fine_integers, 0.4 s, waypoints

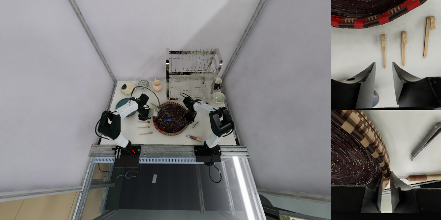R 218 -171 47, -1 0 -100, -44 -90 1, 14. L 249 190 75, -3 -27 -96, -100 5 2, 31. Camera -190 -4 979, 50 2 -87, 1 -100 -2
21779,-17101,4655,30551,-7110,-209,1365,24862,19005,7505,20127,-21182,2564,3145

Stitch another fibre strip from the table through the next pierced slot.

21302,-17740,4353,30124,-7263,-345,0,24849,19085,1354,20108,-21223,2468,3166
